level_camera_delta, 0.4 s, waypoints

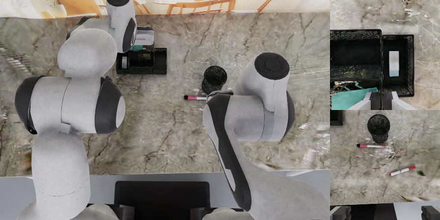R 217 815 278, 1 100 1, 100 -1 -1, 78. L -139 1025 614, -1 100 2, -100 -1 0, 2. Camera 1126, 0 95 32, 100 0 0

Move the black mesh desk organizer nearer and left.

L394487421499503500498
